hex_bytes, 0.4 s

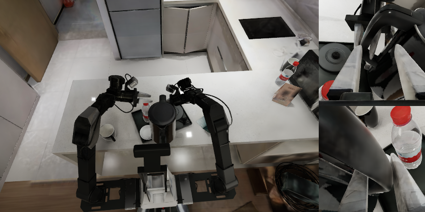R -12 794 511, -93 34 -12, 3 42 91, 28. L -73 711 504, 96 26 6, 15 -36 -92, 46. Camera 1022, -2 84 54, 100 2 0

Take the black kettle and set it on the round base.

7FD80380180A814807FFF7FD7FC7FE8008008008E5
